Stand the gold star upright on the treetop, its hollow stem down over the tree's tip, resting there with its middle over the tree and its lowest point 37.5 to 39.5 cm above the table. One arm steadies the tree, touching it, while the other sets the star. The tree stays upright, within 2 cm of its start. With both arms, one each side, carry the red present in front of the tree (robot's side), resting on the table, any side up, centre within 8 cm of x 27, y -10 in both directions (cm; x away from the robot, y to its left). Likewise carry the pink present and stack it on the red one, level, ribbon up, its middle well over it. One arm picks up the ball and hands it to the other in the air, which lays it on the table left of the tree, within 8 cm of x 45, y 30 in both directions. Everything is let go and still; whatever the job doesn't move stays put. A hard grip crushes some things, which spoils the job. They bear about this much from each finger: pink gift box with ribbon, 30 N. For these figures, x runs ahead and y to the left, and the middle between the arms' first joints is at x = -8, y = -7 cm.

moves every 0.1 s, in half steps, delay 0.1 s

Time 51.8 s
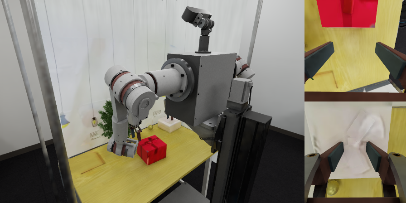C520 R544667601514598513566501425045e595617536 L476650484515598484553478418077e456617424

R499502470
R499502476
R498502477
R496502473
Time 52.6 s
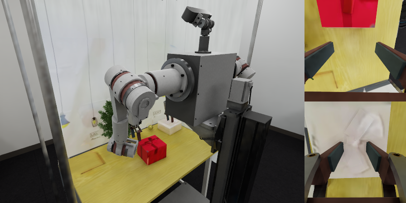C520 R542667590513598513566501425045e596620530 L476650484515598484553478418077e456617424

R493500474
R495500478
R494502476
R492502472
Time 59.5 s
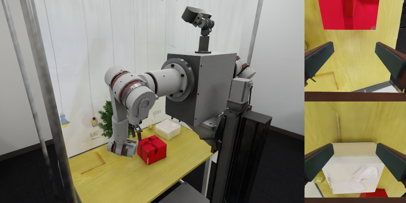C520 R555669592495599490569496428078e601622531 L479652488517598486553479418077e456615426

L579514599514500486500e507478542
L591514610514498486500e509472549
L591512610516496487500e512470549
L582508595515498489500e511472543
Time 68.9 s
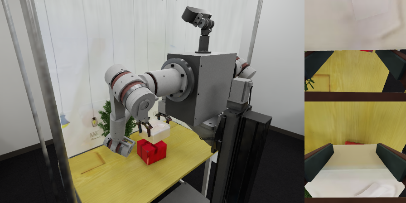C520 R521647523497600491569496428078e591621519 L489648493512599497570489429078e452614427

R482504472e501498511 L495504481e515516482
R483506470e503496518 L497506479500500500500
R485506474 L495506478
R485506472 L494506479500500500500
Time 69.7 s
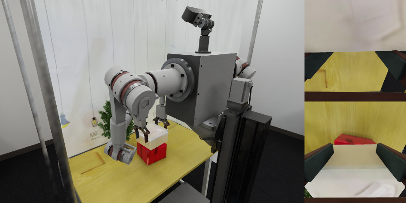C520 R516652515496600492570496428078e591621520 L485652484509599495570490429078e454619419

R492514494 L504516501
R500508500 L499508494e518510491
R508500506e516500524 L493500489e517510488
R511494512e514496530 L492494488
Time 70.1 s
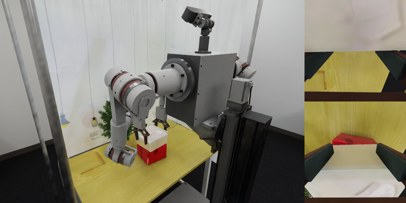C520 R516654514495599490569496428078e593621522 L484654483511599496570490429078e455620416

R516488518 L486488486
R511492512 L491492489
R508476509 L491476492e512500507
R514456512 L486456488e514498517
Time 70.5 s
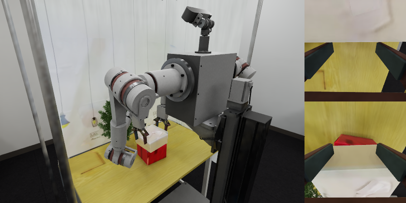C520 R518650516495599490568497427078e593620526 L482651480511599495569489429078e456620416

R509436511 L492436491
R506420508e462476520 L492422494
R504416508e457472524 L493416496
R504416511 L494416498
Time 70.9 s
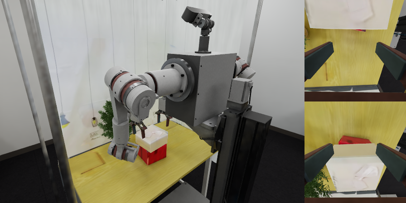C520 R521635519495599490568496427078e588616529 L480635478511599495569489429078e458618422

R501452506 L497452500
R497488500 L500488503e489492509
Le489496501
hold
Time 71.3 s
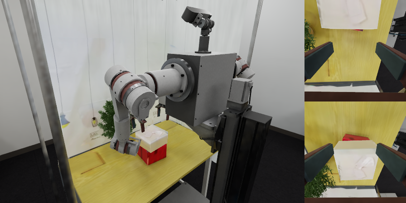C520 R520628519493599491568498427078e583614530 L480629478512599496569489429078e459616427

hold
hold
R492506506499502502500e502500504
R472522524497514500500e505498509
R448542550494528501500e507496519
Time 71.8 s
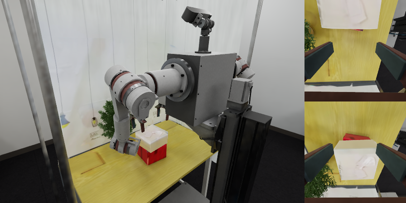C520 R518630521493599489565496424078e584613531 L480629478512599496569489429078e459616427

R432562581496538502500e513494529
R429582613496546502500e516494534
R436594639497550503500e519492537
R451602662503552503500e519492537
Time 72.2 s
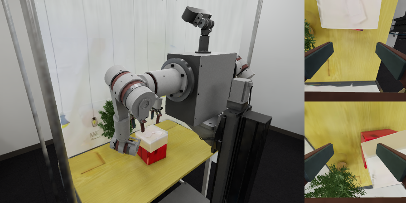C520 R502648544486598489537495407078e587612537 L480629478512599496569489429078e459616427

R471602672506550502500e519490537
R494598667506546502500e519490534
R510582647506536502500e517492527
R516564615507528501500e512494520
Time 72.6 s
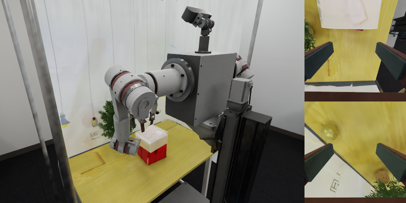C520 R498668579481598499503500400078e590611544 L480629478512599496569489429078e459616427

R515536567506516499500e507496514
R508512525e503498505
R502502504
hold
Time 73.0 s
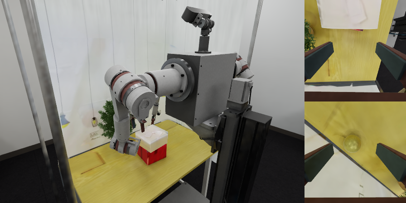C520 R501673588482598504496503400078e591610546 L480629478512599496569489429078e459616427

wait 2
R492516504e493498499
R478554510e481494495
R474580512e472492493
R482564509e478492495
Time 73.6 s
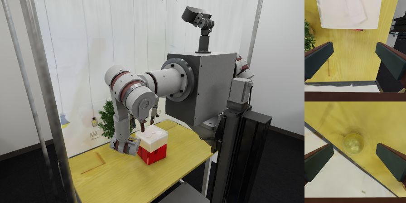C520 R497683590482598504496503400078e589609545 L480629478512599496569489429078e459616427

R496526502e491496498
hold
hold
hold
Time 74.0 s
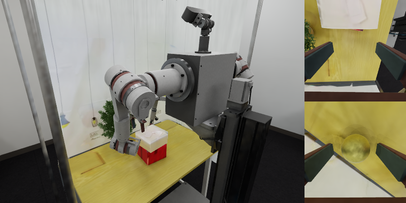C520 R497687591482598504496503400078e587608545 L480629478512599496569489429078e459616427

hold
R500500500500500500460
R500500500500500500460
R500500500500500500462
R500500500500500500480
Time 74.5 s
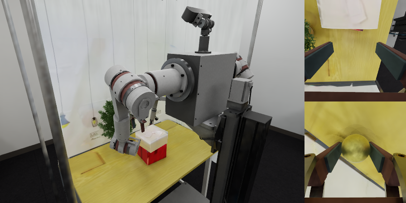C520 R496686591482598504496503400051e587608545 L480629478512599496569489429078e459616427

R500500500500500500480
R500500500500500500480
R502490501
R502480501
R503458500
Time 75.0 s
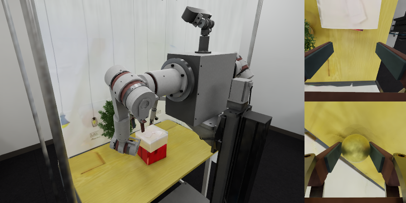C520 R496685590482598504496503400051e587608545 L480629478512599496569489429078e459616427

R506436499
R507416501
R507402501
R507394501
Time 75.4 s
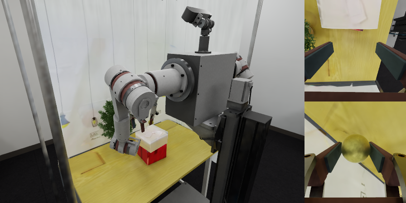C520 R498667590483598504496503400051e588607548 L480629478512599496569489429078e459616427

R507390501
R507390501
R507390501
R506402499
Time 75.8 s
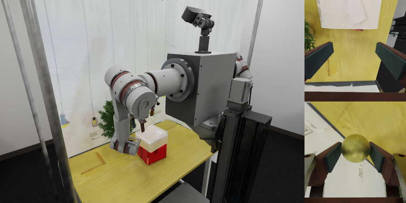C520 R500644589483598503496503400051e586602553 L480629478512599496569489429078e459616427

R504416501
R502454501
R499488502
hold
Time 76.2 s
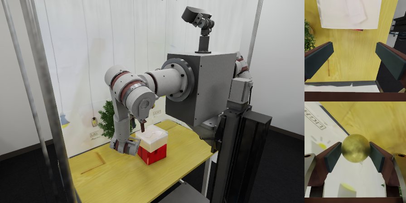C520 R500632590481598504496504400051e584599556 L480629478512599496569489429078e459616427

hold
R496502489499496502490e501504496
R491506458492484509490e508520484
R484510416486468517490e517538467
R482508384483458527490e524552452
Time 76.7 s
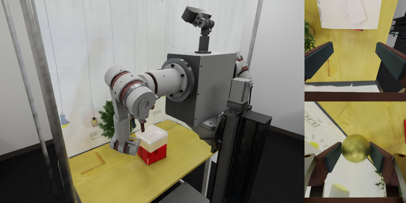C520 R499633581475597496509498400051e586603551 L480629478512599496569489429078e459616427

R488498365481450536490e533562436
R497486357481448541490e537564427
R505472356484450547490e542564418
R518456369489456551490e545558415
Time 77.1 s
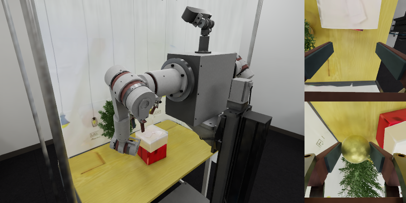C520 R497630551453583470549496413051e593615537 L480629478512599496569489429078e459616427

R528448385492462550490e545552415
R533448408497470547490e543542421
R533452429499478541490e538532433
R529462449500484531490e528522448
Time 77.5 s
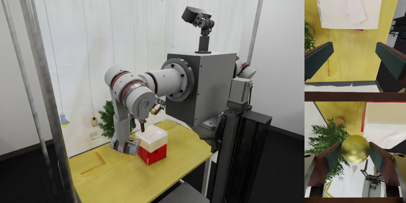C520 R504619530436562454567515428051e602624522 L480629478512599496569489429078e459616427

R517476473500492518490e516512469
R506492492e506504490
hold
hold
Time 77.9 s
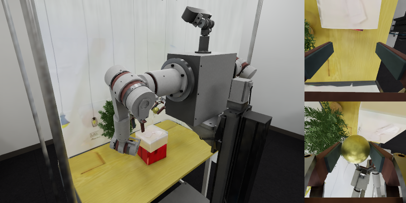C520 R506616526433556451568521430051e605627517 L480629478512599496569489429078e459616427

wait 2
L506502505500496497500e502500501
L527508517503486484500e506506492
L550510534506474468500e510514482
L564506548503462456500e512518473
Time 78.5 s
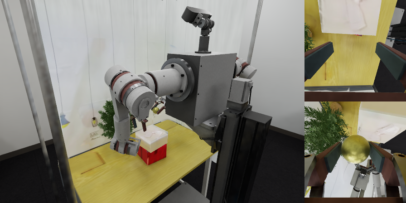C520 R506616526433556451568521430051e605627517 L486630482524597501575482436078e460617425

L571496562502450444500e517522467
L568482572501442436500e522526458
L554464579500438432500e523526454
L532448584496436429500e524524452
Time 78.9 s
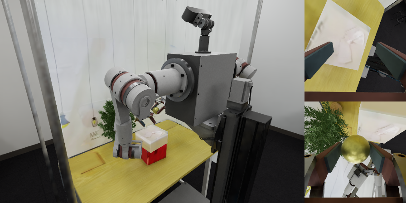C520 R506616526433556451568521430051e605627517 L502625498563575522577444470078e464622417

L505442582494438430500e524522455
L478442573493444434500e523518460
L463448560492452444500e521514465
L461462543493464458500e516510474
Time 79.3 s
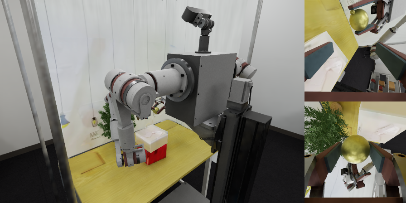C520 R506616526433556451568521430051e605627517 L499612515577541549546411502078e468625409

L475480524496480476500e510506485
L489494507499494492500e504502495
hold
hold
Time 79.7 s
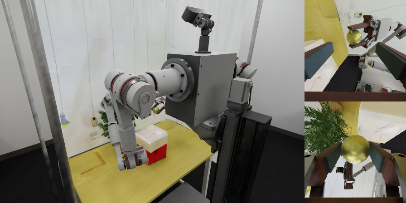C520 R506616526433556451568521430051e605627517 L496609518576533556535407506078e471626407

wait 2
L528516526e521500509
L586542569e558498527
L600542570e565496528
L555518530e533498514
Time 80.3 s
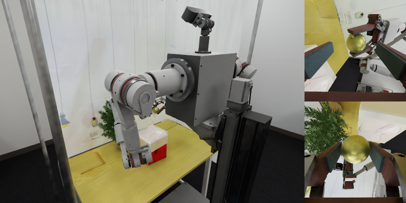C520 R506616526433556451568521430051e605627517 L509615528576533556536407506078e476626410

L513502506
hold
hold
hold
L500500500500500500460
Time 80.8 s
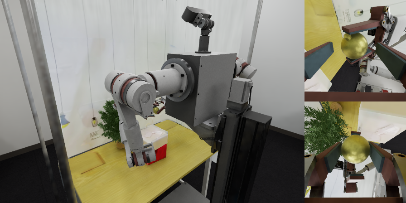C520 R506616526433556451568521430051e605627517 L511616529577533555535407507078e480626411

L500500500500500500460
L500500500500500500462
L500500500500500500482
L500500500500500500483
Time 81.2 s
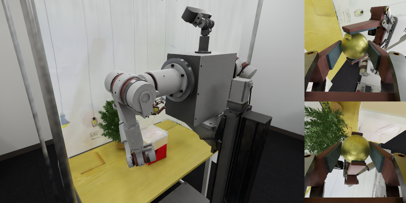C520 R506616526433556451568521430051e605627517 L511616529576533555535407507047e480626411

L500500500500500500483
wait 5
R500500500500500500529
R501500498500500500529
R500500500501500498523
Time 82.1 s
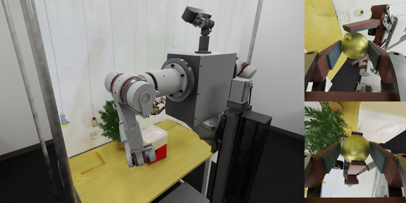C520 R506616526433556451568521430072e605627517 L511616529576533555535407507047e480626411

R500500500500500500507
hold
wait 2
R514486509
R527472520
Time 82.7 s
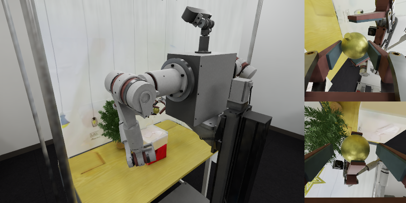C520 R507615526434556451569520430078e605626518 L511616529576533555535407507047e480626411

R540460533
R551448542
R555444546e510484563
R555442546e510480566
